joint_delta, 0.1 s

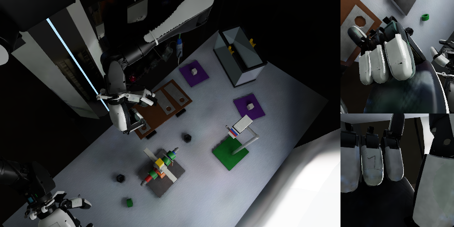R joints -68 -43 47 66 55 -61, 410 -292 74, 35 69 -63, -89 45 0, 43, tips 39 102 69, 40 34 75, 23 74 8, 39 72 -5, 53 72 -17. L joints 16 -83 27 -131 -63 -133, 261 60 129, -18 44 -88, 47 -75 -47, 42, tips 29 -106 73, 31 -38 76, 19 -74 9, 32 -73 -5, 47 -73 -20. Camera 541 -50 857, -27 23 -93, 65 76 0

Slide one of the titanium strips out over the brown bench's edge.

R500500500500500500505t500500500i500501500 L508497501507499499506t500500500i500499500
